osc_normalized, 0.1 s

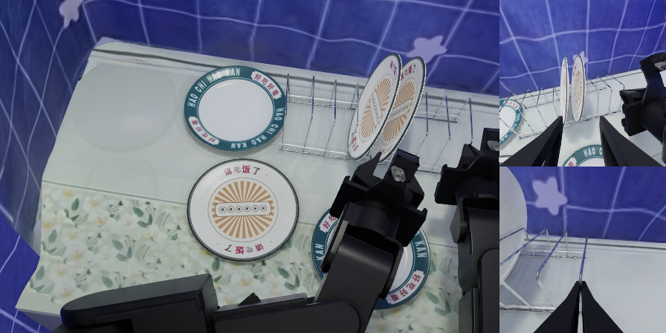R 569 -249 86, 93 -2 -37, 0 -100 6, 2. L 464 -113 192, 93 -25 -27, -28 -96 -5, 38. Camera 110 19 811, 47 7 -88, 15 -99 0

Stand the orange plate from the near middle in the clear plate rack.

[0.000, 0.000, 0.000, 0.000, 0.000, 0.000, 1.00, -0.018, 0.016, 0.021, 0.037, -0.069, -0.023, 0.24]
